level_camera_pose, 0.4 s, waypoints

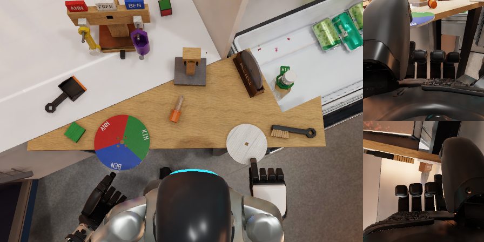R 203 866 26, -45 50 74, -14 -86 50, 33, tips -65 75 187, -70 127 191, -56 85 122, -74 95 116, -93 101 109. L -208 880 -6, 30 -19 94, -3 -98 -19, 36, tips -25 -67 197, -26 -124 202, -29 -83 134, -49 -87 131, -70 -93 128. Camera 878, 0 98 18, 100 0 0
R551717256455550574486414550033t500500500i500500500m500500500r500500500l500500500 L448720249530481594497402481036t500500500i500500500m500500500r500500500l500500500

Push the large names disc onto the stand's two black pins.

R551717256455550574486414550031 L451721250525483595496401484034
